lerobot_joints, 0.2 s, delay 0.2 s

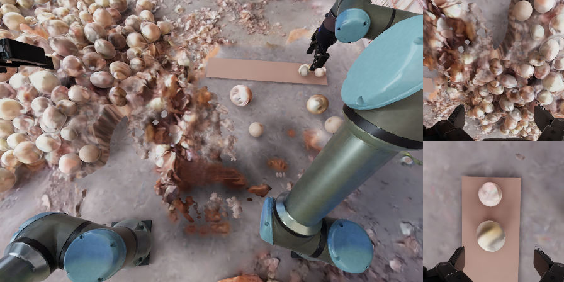R joints 69 -61 88 -118 -90 -103, 661 -410 92, 0 0 -100, -99 12 0, 87. L joints 73 -127 112 -105 -82 -16, 374 375 428, 51 0 -86, -4 100 -2, 88. Camera 92 25 735, 34 -2 -94, -4 -100 0
{"right_j1.pos": 69.4, "right_j2.pos": -61.0, "right_j3.pos": 87.9, "right_j4.pos": -117.5, "right_j5.pos": -90.2, "right_j6.pos": -103.0, "right_grip.pos": 100, "left_j1.pos": 73.4, "left_j2.pos": -127.3, "left_j3.pos": 111.6, "left_j4.pos": -104.7, "left_j5.pos": -82.1, "left_j6.pos": -16.0, "left_grip.pos": 100}

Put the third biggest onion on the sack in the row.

{"right_j1.pos": 74.9, "right_j2.pos": -68.6, "right_j3.pos": 99.2, "right_j4.pos": -121.4, "right_j5.pos": -90.2, "right_j6.pos": -97.5, "right_grip.pos": 100, "left_j1.pos": 73.4, "left_j2.pos": -127.3, "left_j3.pos": 111.6, "left_j4.pos": -104.7, "left_j5.pos": -82.1, "left_j6.pos": -16.0, "left_grip.pos": 100}
